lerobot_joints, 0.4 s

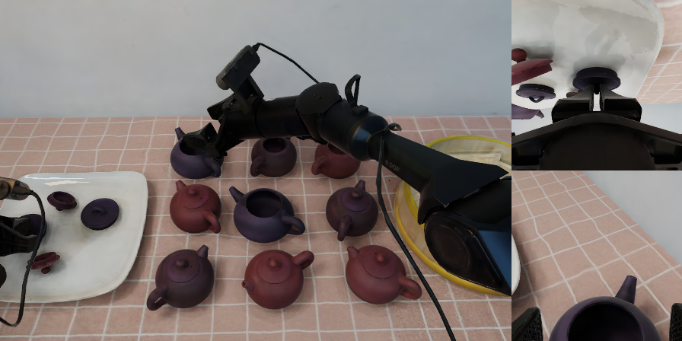R joints 28 153 -133 67 34 -81, 547 123 99, 40 80 -44, 89 -45 1, 68. L joints 30 112 -42 65 -34 -33, 397 395 35, 73 -13 -67, 19 98 1, 6. Camera 17 33 554, 69 1 -73, 0 -100 -1
{"right_j1.pos": 27.8, "right_j2.pos": 152.7, "right_j3.pos": -132.5, "right_j4.pos": 67.1, "right_j5.pos": 33.6, "right_j6.pos": -81.1, "right_grip.pos": 68, "left_j1.pos": 29.7, "left_j2.pos": 112.2, "left_j3.pos": -42.2, "left_j4.pos": 64.8, "left_j5.pos": -34.4, "left_j6.pos": -33.0, "left_grip.pos": 6}

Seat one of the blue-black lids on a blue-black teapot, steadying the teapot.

{"right_j1.pos": 27.9, "right_j2.pos": 153.4, "right_j3.pos": -133.5, "right_j4.pos": 66.6, "right_j5.pos": 33.7, "right_j6.pos": -80.7, "right_grip.pos": 69, "left_j1.pos": 29.4, "left_j2.pos": 110.7, "left_j3.pos": -41.7, "left_j4.pos": 65.4, "left_j5.pos": -34.4, "left_j6.pos": -33.2, "left_grip.pos": 1}
